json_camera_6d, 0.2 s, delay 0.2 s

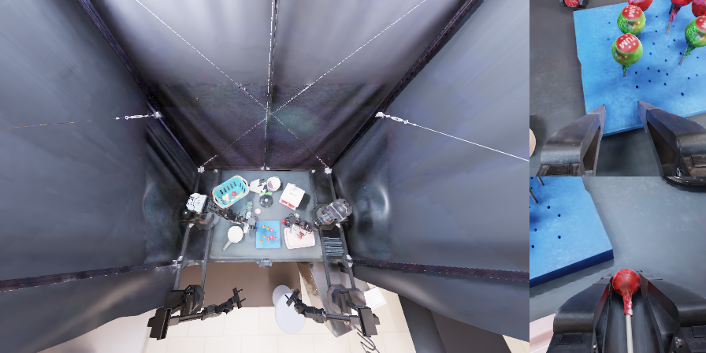R 152 357 1202, -78 -2 63, 36 -83 42, 23. L -52 375 1168, 79 39 48, -16 88 -44, 31. Camera 1246, 3 -44 -90
{"right": {"position": [0.152, 0.357, 1.202], "rotation": [-0.511, -0.555, -0.657, 0.363, -0.832, 0.420], "gripper": 0.023}, "left": {"position": [-0.052, 0.375, 1.168], "rotation": [0.597, -0.265, -0.758, -0.165, 0.884, -0.438], "gripper": 0.031}}

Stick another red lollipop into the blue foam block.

{"right": {"position": [0.153, 0.358, 1.202], "rotation": [-0.511, -0.555, -0.656, 0.364, -0.832, 0.420], "gripper": 0.037}, "left": {"position": [-0.053, 0.376, 1.170], "rotation": [0.605, -0.261, -0.752, -0.167, 0.882, -0.440], "gripper": 0.031}}
